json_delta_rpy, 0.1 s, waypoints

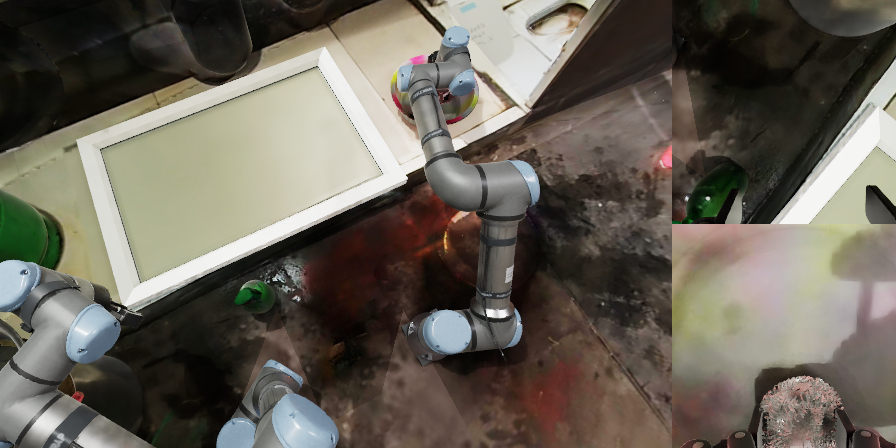R 714 -710 138, 0 0 -100, -50 -87 0, 49. L 378 388 418, 0 0 -100, 78 63 0, 83. Camera 73 1 1263, 31 -15 -94, -44 -90 0

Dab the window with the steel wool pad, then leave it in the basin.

{"right": {"position": {"x": -0.2, "y": -1.6, "z": -8.5}, "rotation": {"roll": 0.1, "pitch": 0.1, "yaw": 0.3}, "grip": 0.11}, "left": {"position": {"x": -0.5, "y": 0.7, "z": 0.6}, "rotation": {"roll": 0.0, "pitch": 0.2, "yaw": -0.3}}}
